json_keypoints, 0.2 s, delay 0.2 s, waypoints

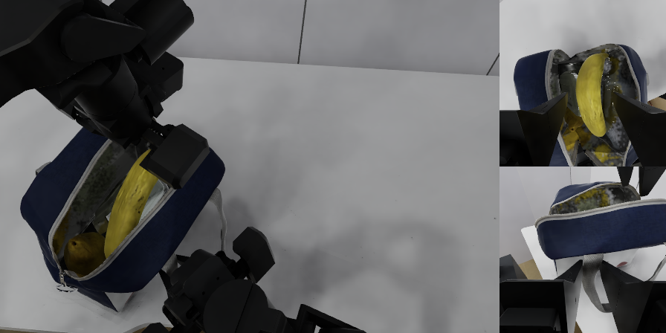R 175 58 148, 60 72 -35, 77 -63 3, 17. L 304 103 222, 25 -3 -97, -51 -85 -11, 55. Camera -32 -49 673, 57 3 -82, 6 -100 0
{"right": {"points": [102.8, -28.9, 189.4, 160.5, 69.3, 147.3, 189.0, 46.1, 148.2]}, "left": {"points": [273.5, 106.2, 338.1, 284.7, 71.1, 217.8, 323.4, 135.3, 226.3]}}

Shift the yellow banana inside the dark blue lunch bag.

{"right": {"points": [106.3, -23.3, 195.7, 169.4, 70.1, 153.4, 185.0, 57.7, 153.9]}, "left": {"points": [211.3, 162.2, 369.0, 231.4, 108.4, 257.9, 270.7, 167.0, 259.0]}}
